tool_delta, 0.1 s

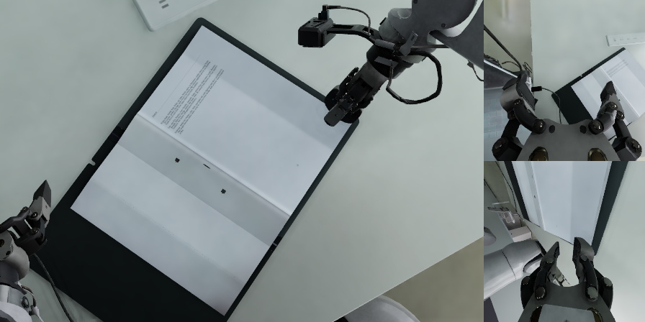R 142 870 243, -52 70 -48, 40 70 59, 26. L -297 693 85, -29 58 76, 93 -3 37, 121. Camera 929, 0 98 19, 100 0 0

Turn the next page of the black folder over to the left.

R502517492499500500499
